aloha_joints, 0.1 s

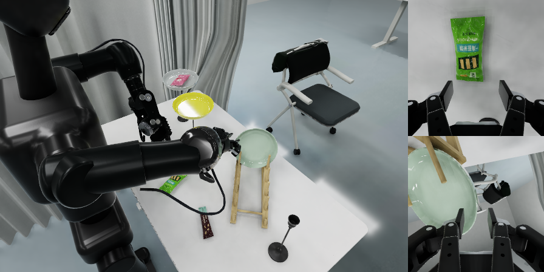R joints 85 -14 -30 75 -43 -28 -17, 536 -71 216, 81 31 -49, -18 94 30, 35. L joints -94 -4 38 -86 -20 18 25, 309 50 82, 16 -6 -99, -40 91 -12, 70. Camera 41 -600 901, 41 61 -68, 83 -56 0
[-1.643, -0.066, 0.655, -1.506, -0.346, 0.308, 0.444, 0.80, 1.476, -0.241, -0.523, 1.313, -0.747, -0.482, -0.301, 0.40]

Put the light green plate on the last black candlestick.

[-1.619, -0.106, 0.645, -1.465, -0.352, 0.298, 0.452, 0.81, 1.476, -0.241, -0.517, 1.314, -0.754, -0.478, -0.307, 0.41]
